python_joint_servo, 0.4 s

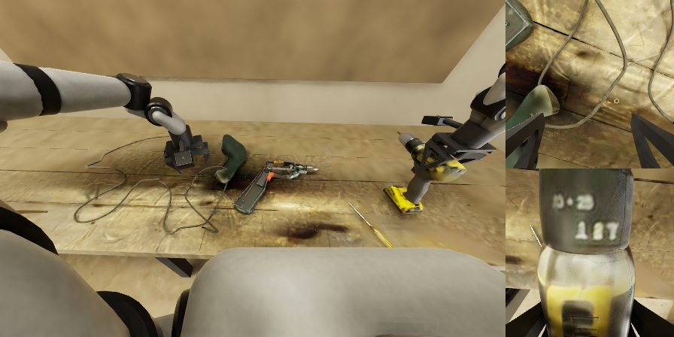R joints -103 62 -106 -70 85 65 -28, 389 -451 220, 5 2 -100, 5 -100 -2, 47. L joints -82 56 -83 -80 -16 -56 -60, 438 250 160, -10 -6 -99, -32 95 -3, 80. Torso joints 709. Base. Camera 62 61 543, 69 -1 -72, 0 -100 1
right.servo_j([-1.798, 1.089, -1.842, -1.217, 1.475, 1.138, -0.494])
right.gripper.move(0.047)
left.servo_j([-1.432, 0.983, -1.456, -1.405, -0.281, -0.970, -1.044])
left.gripper.move(0.080)
torso.move(0.709)
base.move(0.000, 0.000, 0.000)

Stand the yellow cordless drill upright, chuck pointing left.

right.servo_j([-1.807, 1.046, -1.878, -1.235, 1.149, 0.949, -0.814])
right.gripper.move(0.002)
left.gripper.move(0.081)
